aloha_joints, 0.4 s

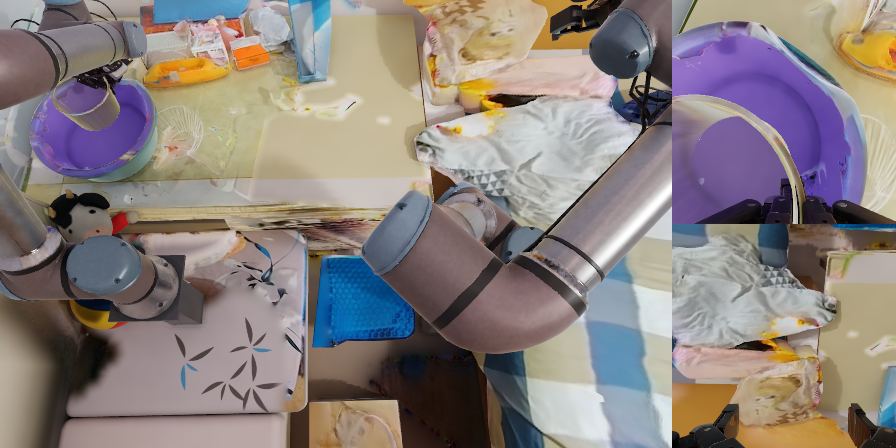R joints 44 -128 110 -93 -71 -42, 366 -486 612, 47 -2 -88, 1 100 -1, 87. L joints 90 -66 106 -127 -84 154, 556 586 229, -6 11 -99, 45 -88 -13, 5. Camera -234 -23 1217, 36 -1 -93, -2 -100 1
[1.573, -1.155, 1.849, -2.213, -1.457, 2.680, 0.05, 0.764, -2.226, 1.928, -1.629, -1.242, -0.735, 1.00]

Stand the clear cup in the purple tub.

[1.635, -1.140, 1.834, -2.214, -1.457, 2.689, 0.00, 0.764, -2.226, 1.928, -1.629, -1.242, -0.735, 1.00]
